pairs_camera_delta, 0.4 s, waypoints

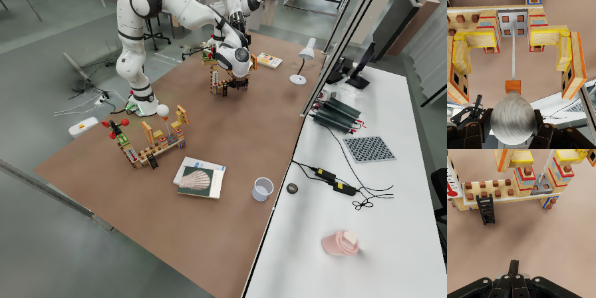R 94 -403 1168, 3 8 100, 98 -20 -2, 0. L 138 -662 1209, 26 95 18, 93 -29 22, 56. Camera 860, 6 -60 -80

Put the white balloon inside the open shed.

R: position x=+3 y=-25 z=-12 rotation rx=-2.2 ry=+0.6 rz=+5.3 grip=-1 | L: position x=+0 y=+0 z=+0 rotation rx=+0.0 ry=-0.1 rz=+0.0 grip=+15
